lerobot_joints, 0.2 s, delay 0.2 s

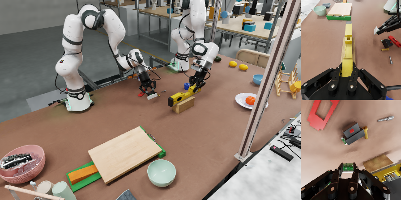R joints 48 18 21 -136 -77 139 -20, 266 -76 72, 60 0 -80, 32 92 24, 38. L joints -27 17 -8 -130 -66 152 114, 459 154 117, 1 -57 -82, -100 -1 -1, 33. Camera 1270 -850 857, -67 51 -55, 61 79 -1
{"right_j1.pos": 48.4, "right_j2.pos": 17.6, "right_j3.pos": 20.8, "right_j4.pos": -136.1, "right_j5.pos": -77.4, "right_j6.pos": 138.9, "right_j7.pos": -20.0, "right_grip.pos": 43, "left_j1.pos": -27.0, "left_j2.pos": 16.8, "left_j3.pos": -7.5, "left_j4.pos": -130.0, "left_j5.pos": -66.1, "left_j6.pos": 152.4, "left_j7.pos": 114.3, "left_grip.pos": 37}

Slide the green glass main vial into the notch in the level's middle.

{"right_j1.pos": 48.8, "right_j2.pos": 18.4, "right_j3.pos": 19.0, "right_j4.pos": -133.6, "right_j5.pos": -86.1, "right_j6.pos": 140.3, "right_j7.pos": 6.3, "right_grip.pos": 0, "left_j1.pos": -27.0, "left_j2.pos": 16.8, "left_j3.pos": -7.5, "left_j4.pos": -130.0, "left_j5.pos": -66.1, "left_j6.pos": 152.4, "left_j7.pos": 114.3, "left_grip.pos": 0}
